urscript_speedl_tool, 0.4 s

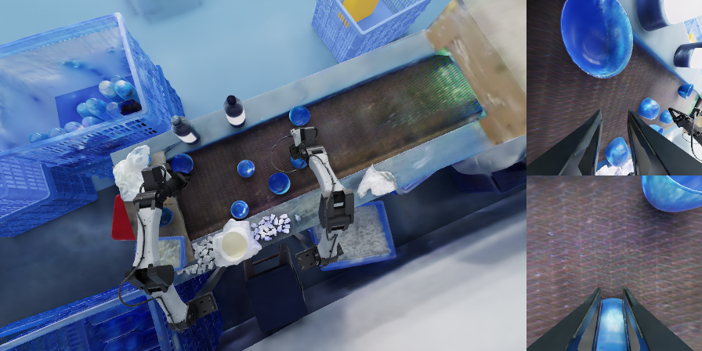R 162 995 292, -17 92 36, 93 3 37, 29. L -334 921 129, 32 85 43, 61 -53 59, 36. Camera 1026, 0 99 15, 100 0 0

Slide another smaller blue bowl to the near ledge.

speedl(in_tool([-0.109, 0.001, -0.043, 0.00, -0.21, 0.00]), a=5) # right
rq_move(183) # right
speedl(in_tool([-0.033, -0.030, -0.088, 0.12, 0.03, 0.15]), a=5) # left
rq_move(137) # left
